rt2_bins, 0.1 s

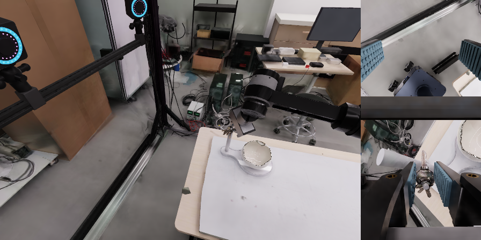R 641 -244 242, 63 -19 -76, -77 -33 -55, 23. L 350 496 466, 30 -1 -95, 62 -76 20, 84. Base. Camera 105 1 753, 75 -1 -66, -2 -100 0

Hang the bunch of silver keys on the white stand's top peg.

0 128 128 128 129 128 128 206 128 128 128 128 128 128 0 128 128 128
